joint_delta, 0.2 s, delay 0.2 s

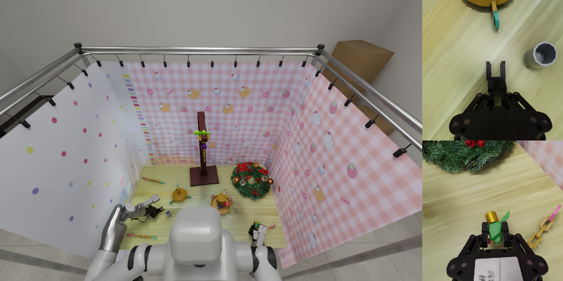R joints -76 18 3 -137 23 -8 -26, 220 -320 50, 87 -25 -43, -30 -95 -4, 20. L joints 30 52 -20 -115 -8 37 -61, 319 320 26, 36 -43 -83, -76 -64 0, 8. Camera -113 -31 1173, 69 0 -72, 0 -100 1

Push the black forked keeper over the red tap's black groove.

R500500500500500500500487 L501530476471467534501492
